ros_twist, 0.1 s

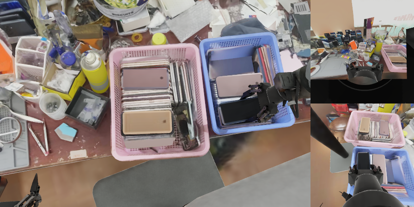R 268 -318 95, 7 40 -91, 98 -18 0, 67. L 293 322 231, 78 -24 -57, -29 -96 0, 89. Camera 126 25 1090, 25 -10 -96, -36 -93 0

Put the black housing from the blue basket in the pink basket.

right_twist: {linear: {x: 0.019, y: 0.027, z: 0.218}, angular: {x: 0.01, y: -0.02, z: 0.02}}
right_gripper: {position: 0.055}
left_twist: {linear: {x: 0.000, y: 0.000, z: 0.000}, angular: {x: 0.00, y: 0.00, z: 0.00}}
left_gripper: {position: 0.089}
